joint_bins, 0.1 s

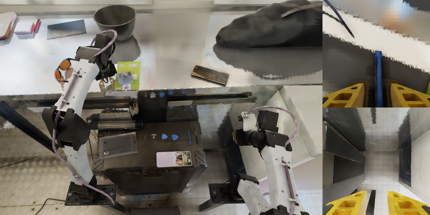R joints -16 49 41 -52 -9 -16, 214 -343 131, 50 2 -86, 4 -100 0, 21. L joints -12 114 123 -70 -19 -31, 473 270 255, 51 24 -82, 41 -91 -1, 27. Camera -126 15 859, 56 -1 -83, -1 -100 1

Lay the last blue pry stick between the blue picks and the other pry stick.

128 128 128 128 128 128 55 128 129 128 128 128 128 73
